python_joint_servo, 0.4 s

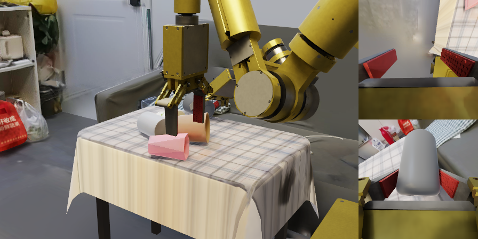R joints -57 114 -151 40 -30 -63 -76, 696 -78 35, 74 -7 -67, -35 -89 -28, 70. L joints -122 -84 108 -117 -25 144 -33, 407 436 166, 0 1 -100, 1 -100 -1, 83. Camera -19 1060 428, 55 -78 -31, -82 -58 0
right.servo_j([-1.002, 1.996, -2.640, 0.706, -0.529, -1.094, -1.318])
right.gripper.move(0.070)
left.servo_j([-2.132, -1.460, 1.887, -2.036, -0.431, 2.508, -0.575])
left.gripper.move(0.083)

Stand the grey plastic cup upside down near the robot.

right.servo_j([-0.975, 2.003, -2.559, 1.009, -0.307, -1.357, -1.410])
right.gripper.move(0.065)
